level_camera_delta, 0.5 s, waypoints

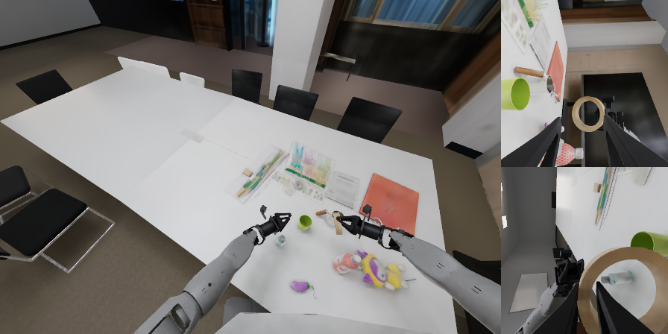R 394 741 289, -79 32 53, 35 94 -5, 18. L 177 789 321, 88 0 47, 2 -100 -4, 43. Base. Camera 1007, -1 78 63, 100 1 0

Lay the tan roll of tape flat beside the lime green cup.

R412478534501491526482 L501499502495502497499 B500500500
